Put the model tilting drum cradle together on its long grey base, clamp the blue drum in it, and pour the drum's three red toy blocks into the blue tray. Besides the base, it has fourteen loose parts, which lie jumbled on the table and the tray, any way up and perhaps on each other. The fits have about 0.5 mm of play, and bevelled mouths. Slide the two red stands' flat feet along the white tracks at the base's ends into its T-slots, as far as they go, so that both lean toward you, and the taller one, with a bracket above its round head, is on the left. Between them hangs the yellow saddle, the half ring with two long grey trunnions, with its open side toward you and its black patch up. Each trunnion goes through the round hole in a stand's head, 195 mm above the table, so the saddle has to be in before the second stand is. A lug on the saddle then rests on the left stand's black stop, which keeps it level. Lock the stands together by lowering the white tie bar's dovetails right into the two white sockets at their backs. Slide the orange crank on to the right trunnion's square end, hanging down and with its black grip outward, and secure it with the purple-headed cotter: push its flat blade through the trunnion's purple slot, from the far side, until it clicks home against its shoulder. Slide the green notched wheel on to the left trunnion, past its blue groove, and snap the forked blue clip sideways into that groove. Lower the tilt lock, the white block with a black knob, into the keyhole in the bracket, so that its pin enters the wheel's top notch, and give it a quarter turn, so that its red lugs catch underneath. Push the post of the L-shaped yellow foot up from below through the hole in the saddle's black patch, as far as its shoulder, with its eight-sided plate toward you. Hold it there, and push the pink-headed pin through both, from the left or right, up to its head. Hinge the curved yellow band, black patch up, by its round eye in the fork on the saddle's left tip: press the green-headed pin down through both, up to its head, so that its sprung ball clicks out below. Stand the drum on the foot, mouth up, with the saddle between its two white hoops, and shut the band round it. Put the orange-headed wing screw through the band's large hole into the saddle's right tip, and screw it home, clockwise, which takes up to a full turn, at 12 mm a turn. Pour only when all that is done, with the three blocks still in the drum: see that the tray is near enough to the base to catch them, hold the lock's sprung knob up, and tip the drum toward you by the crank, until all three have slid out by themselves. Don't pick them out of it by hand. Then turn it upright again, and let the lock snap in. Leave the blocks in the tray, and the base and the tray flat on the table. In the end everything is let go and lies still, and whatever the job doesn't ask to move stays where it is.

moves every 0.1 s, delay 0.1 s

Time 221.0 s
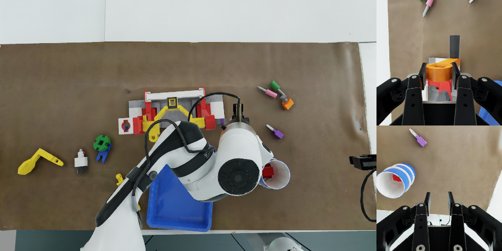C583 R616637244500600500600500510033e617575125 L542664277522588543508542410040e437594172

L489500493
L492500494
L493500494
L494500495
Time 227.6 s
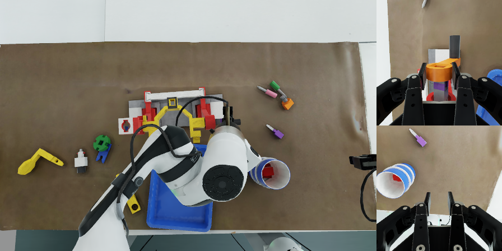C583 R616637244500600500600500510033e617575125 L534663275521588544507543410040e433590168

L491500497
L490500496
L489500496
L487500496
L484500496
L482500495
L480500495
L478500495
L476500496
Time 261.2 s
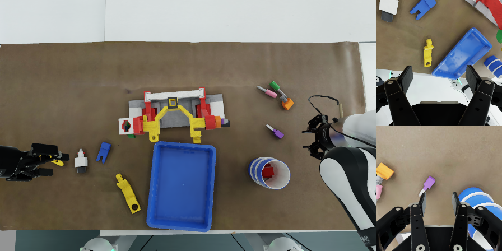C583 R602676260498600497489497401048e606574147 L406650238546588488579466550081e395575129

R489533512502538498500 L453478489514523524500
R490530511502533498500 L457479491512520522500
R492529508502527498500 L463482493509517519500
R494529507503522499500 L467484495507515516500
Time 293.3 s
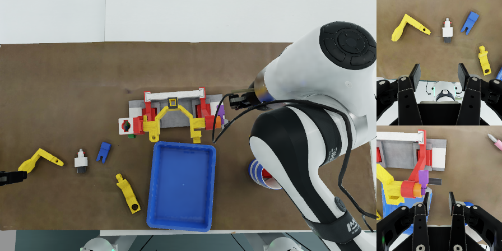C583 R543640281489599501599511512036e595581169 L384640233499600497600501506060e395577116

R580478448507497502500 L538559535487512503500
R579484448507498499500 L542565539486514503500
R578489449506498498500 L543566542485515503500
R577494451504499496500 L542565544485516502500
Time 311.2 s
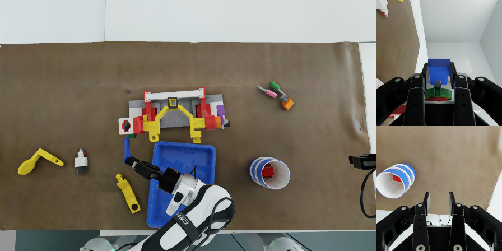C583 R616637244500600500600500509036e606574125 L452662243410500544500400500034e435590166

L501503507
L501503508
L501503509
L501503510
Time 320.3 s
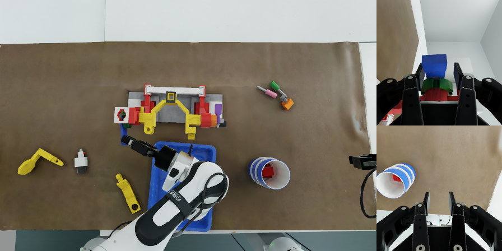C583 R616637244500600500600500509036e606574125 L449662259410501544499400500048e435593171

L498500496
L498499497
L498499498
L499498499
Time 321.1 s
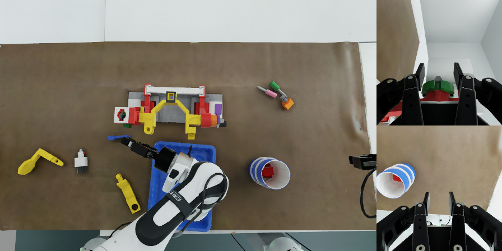C583 R616637244500600500600500509036e606574125 L449662258410501543499400500048e435593171

hold
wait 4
L509501496499499500493
L517501492499499500493
L522501487499498498493
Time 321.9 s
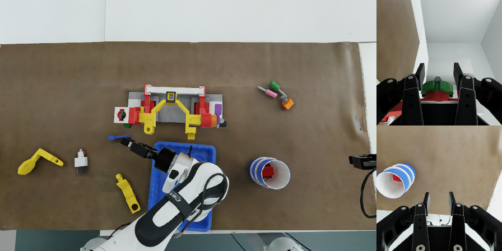C583 R616637244500600500600500509036e606574125 L449662257409501542499400500044e436593171

L524502485498496497500
L507507487497492495500
L490511491496488493500
L468517492495483488500
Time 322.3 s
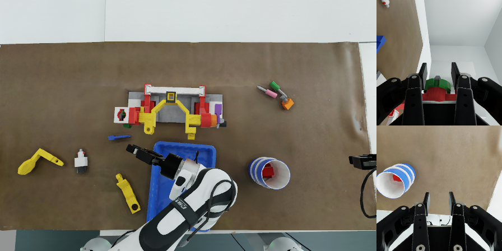C583 R616637244500600500600500509036e606574125 L453661252408506539494400502040e436592170

L453520492494479484500
L443523488495474477500
L439525485496471471500
L446526482499470468500
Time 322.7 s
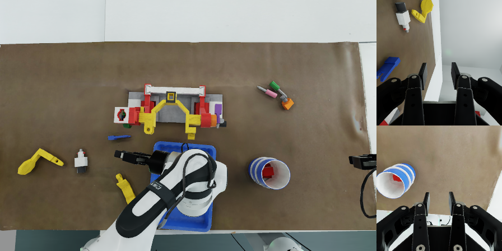C583 R616637244500600500600500509036e606574125 L441668246404523515477403504040e431591171

L454527479502470468500
L466525480504471470500
L476524482506473472500
L485523486507474474500
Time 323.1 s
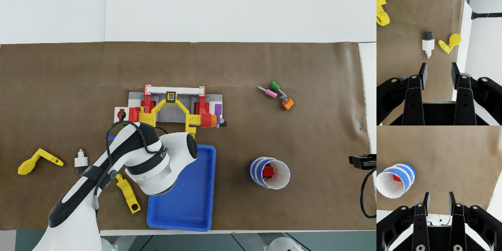C583 R616637244500600500600500509036e606574125 L428676240417554484447416490040e421585168

L490521489508474475500
L494519494508475477500
L496517497509476478500
L498514501509477480500
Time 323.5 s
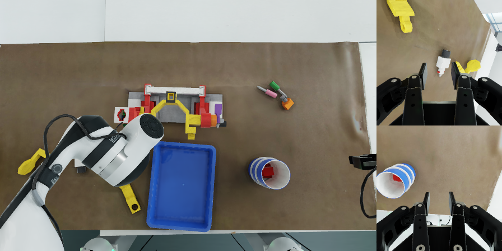C583 R616637244500600500600500509036e606574125 L426681236442574467433433468040e414582164

L499512503509478481500
L499510506509478482500
L500509508509478483500
L499508512510475482500
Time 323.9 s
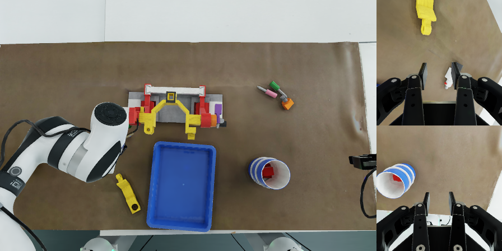C583 R616637244500600500600500509036e606574125 L426685237467587462432450446040e409580160

L499507516511472480500
L495506522512467478500
L492505526512464477500
L486505529512462478500
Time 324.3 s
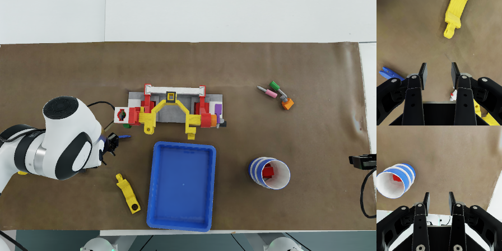C583 R616637244500600500600500509036e606574125 L428687243499594466444471423040e405578157

L482505531512462479500
L479506530510464481500
L477506528509466483500
L477507524507471487500
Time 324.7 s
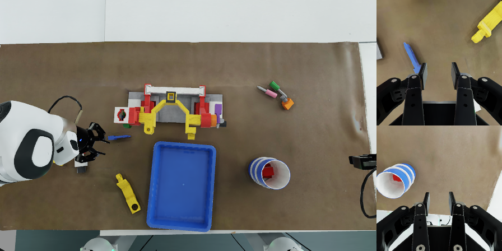C583 R616637244500600500600500509036e606574125 L423688253532593482475490404040e401577154

L478507521506474489500
L483510517505479491500
L486513514505483493500
L492516510504489496500
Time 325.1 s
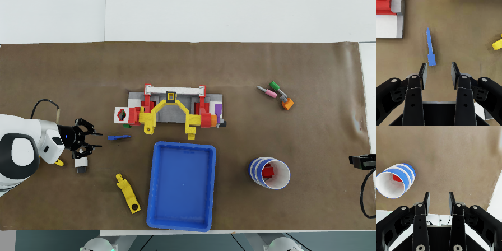C583 R616637244500600500600500509036e606574125 L418690259547588498502497400040e399577154

L496518508503493498500
L498517506503497499500
L499516506
L500515507
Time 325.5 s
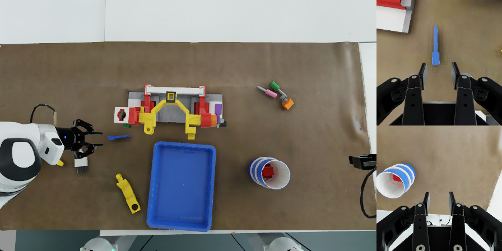C583 R616637244500600500600500509036e606574125 L417693260550586504512497401040e398577154

L500514507502502501500
L500512507502502501500
L500510507503502501500
L499508507503502501500
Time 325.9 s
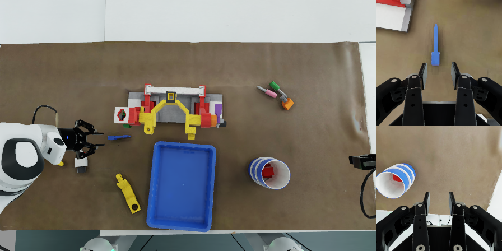C583 R616637244500600500600500509036e606574125 L418695260551586504513497401040e399578155

L499507507503503501500
L498507506503503502500
L498507506503503502500
L499507505502502501500
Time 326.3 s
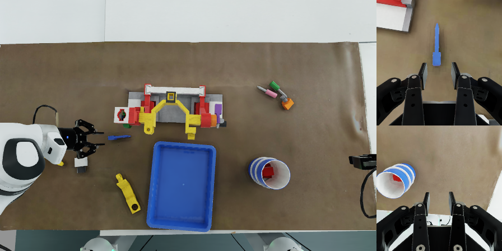C583 R616637244500600500600500509036e606574125 L418696261550586505513498401040e399578156

L499505504
L499503503
L500500502
L500498502
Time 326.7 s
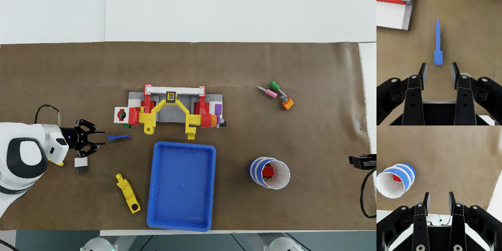C583 R616637244500600500600500509036e606574125 L417698261550587505511499401040e399578157

L500497502
L500498502
hold
hold
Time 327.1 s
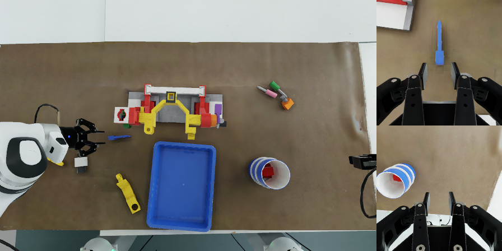C583 R616637244500600500600500509036e606574125 L417697262550587506511500401040e399578157

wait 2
L502503499
L504506499
L506509499
L507511499
L506512500
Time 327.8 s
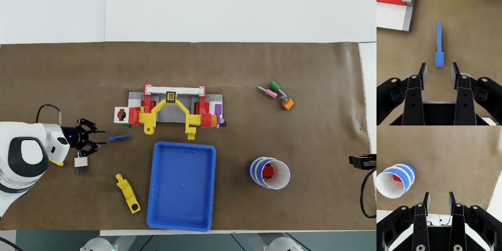C583 R616637244500600500600500509036e606574125 L419698262550586505511499401040e399578158

L506512500
L505512500
L505512500
L505512500
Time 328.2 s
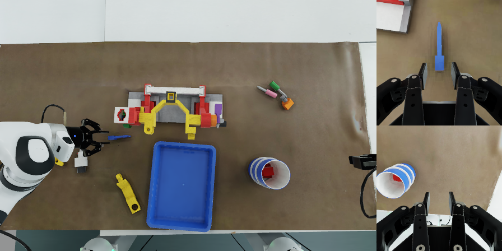C583 R616637244500600500600500509036e606574125 L421701262551586505511499401040e400579160

L505512499
L505512499
L505512499
L505511499
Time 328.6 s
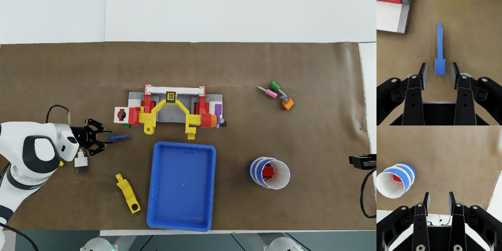C583 R616637244500600500600500509036e606574125 L422705262551586505511499401040e400580162

L504510499
L503508498
L502506498
L501504498
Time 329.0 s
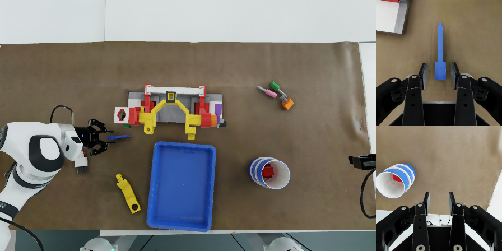C583 R616637244500600500600500509036e606574125 L424707263551586504511499401040e401580164

L500503498
L500502498
L499502498
L500502498
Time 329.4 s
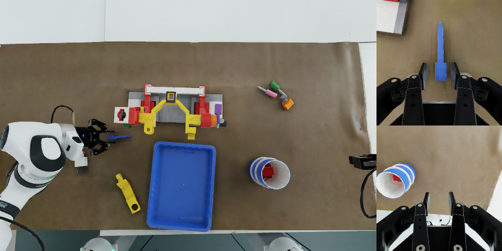C583 R616637244500600500600500509036e606574125 L424708263550586505511499401040e401581164

L500501497
L500500498
hold
hold
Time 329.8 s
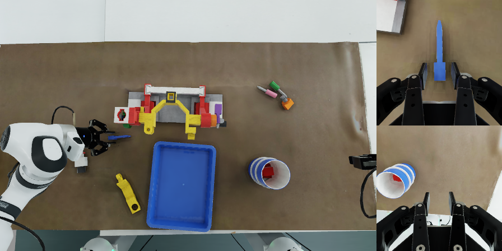C583 R616637244500600500600500509036e606574125 L424708262550586505511499401040e401581164

hold
hold
hold
hold
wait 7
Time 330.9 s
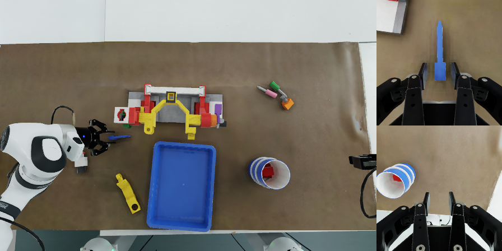C583 R616637244500600500600500509036e606574125 L424708262550586505511500401040e401580164

hold
hold
L500500499499500500460
L500500500499500500460
L500500500499500500461
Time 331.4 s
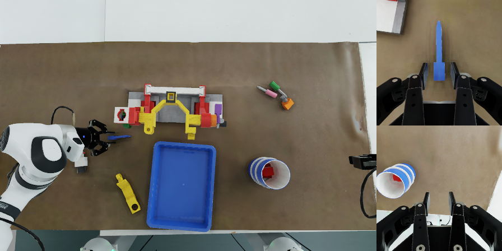C583 R616637244500600500600500509036e606574125 L424708262550586505511500401030e401580164

L500500500499500500479
L500500500499500500485
L500500500499500500485
L500500500499500500485
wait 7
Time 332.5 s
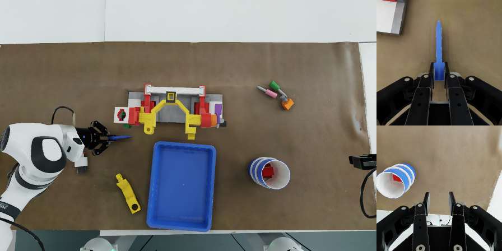C583 R616637244500600500600500509036e606574125 L424708262550586505511499401015e401580164

hold
hold
hold
hold
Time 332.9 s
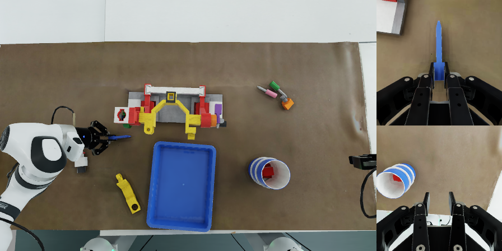C583 R616637244500600500600500509036e606574125 L424708262550586505511499401015e401580164

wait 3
L500496500
L500490500
L500482500
L500475499
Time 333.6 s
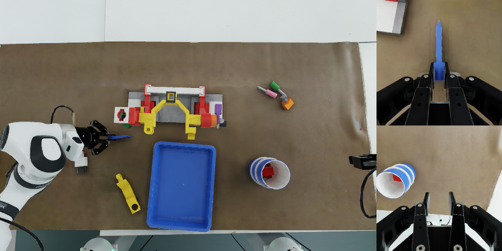C583 R616637244500600500600500509036e606574125 L424707262550587504511498401015e401580163

L500463495
L500453491501499500490
L502452484498494503490
L504455478495489506490
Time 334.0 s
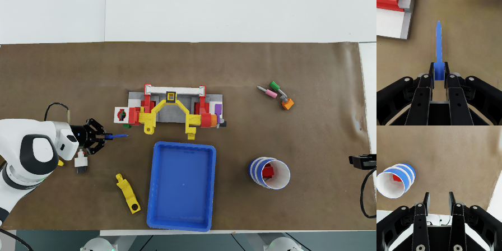C583 R616637244500600500600500509036e606574125 L423698262549587503512497401015e400579159

L508466473492482510490
L513476470491476513490
L518481470492469515490
L520482472495463517490
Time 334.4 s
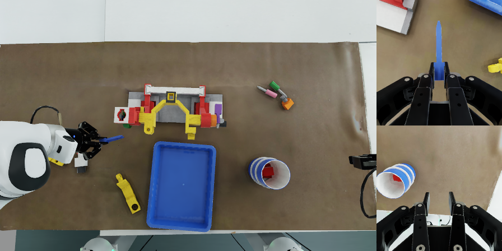C583 R616637244500600500600500509036e606574125 L424687257538592502531489406015e400576147

L521479475500458516490
L522476476505456515490
L522473478510455511490
L521470479514455508490
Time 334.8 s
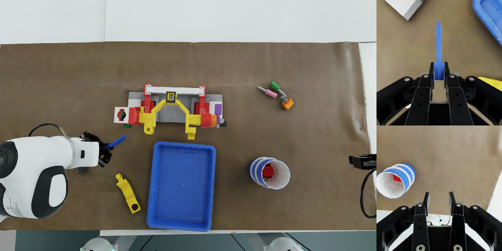C583 R616637244500600500600500509036e606574125 L432681252518598510570494428015e402575135

L519470481517459503490
L518471482519462500490
L515474484519468497490
L513477485518472496490
